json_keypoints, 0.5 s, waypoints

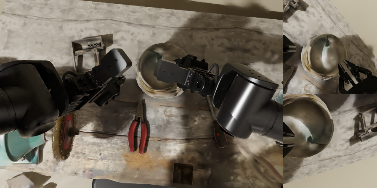R 541 -92 129, 57 29 -77, 81 -32 49, 11. L 485 76 174, 44 -44 -79, -81 -57 -14, 0. Camera 232 20 883, 29 -1 -96, -2 -100 0
{"right": {"points": [472.6, -126.9, 221.0, 528.8, -87.3, 121.4, 553.9, -97.1, 136.5]}, "left": {"points": [431.9, 128.2, 268.6, 476.6, 70.2, 173.0, 492.8, 81.6, 175.7]}}

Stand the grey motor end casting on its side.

{"right": {"points": [548.7, -162.1, 229.5, 583.9, -128.1, 119.5, 602.3, -127.7, 127.3]}, "left": {"points": [467.7, 111.9, 247.5, 504.7, 70.4, 140.6, 522.0, 79.5, 145.0]}}
